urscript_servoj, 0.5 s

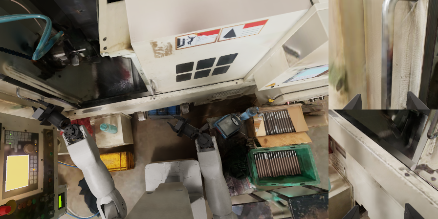R joints 20 -5 4 119 15 -15 49, 452 -51 267, 61 74 -30, 79 -60 13, 37. L joints -1 5 18 -114 1 18 -32, 551 531 462, 65 75 13, 76 -65 0, 37. Torso joints -217. Base. Head -10 52. Camera 306 -71 1150, 23 5 -97, -9 -99 -8
servoj([0.3415, -0.0949, 0.0764, 2.0751, 0.2619, -0.2622, 0.8544]) # right
rq_move(151) # right
servoj([-0.0100, 0.0837, 0.3154, -1.9876, 0.0173, 0.3196, -0.5546]) # left
rq_move(150) # left
set_torso([-0.217])
set_base([0.000, 0.000, 0.0000])
set_head([-0.1740, 0.9130])

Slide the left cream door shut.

rq_move(147) # right
servoj([0.0222, 0.1126, 0.3236, -1.9485, 0.0309, 0.3197, -0.5415]) # left
rq_move(255) # left
set_base([0.000, 0.000, -0.0003])
set_head([-0.1738, 0.9146])
